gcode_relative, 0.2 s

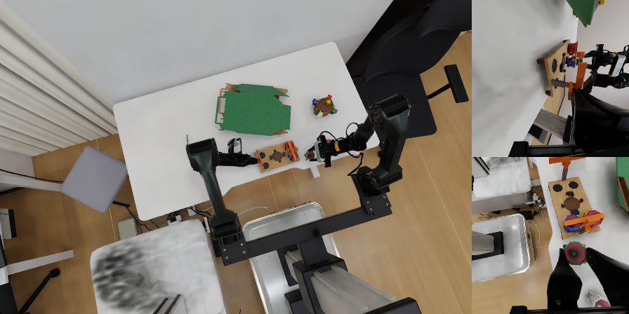R 183 -157 85, 9 57 -81, 99 -17 -1, 40. L 234 102 82, -23 -87 -44, -11 -42 90, 0. Camera 42 257 1255, 20 -6 -98, -29 -96 0

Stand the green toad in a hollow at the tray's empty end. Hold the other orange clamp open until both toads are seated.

T1 G91 G1 X-24.7 Y6.4 Z34.0 A0.8 B-0.1 C1.3 S32.6
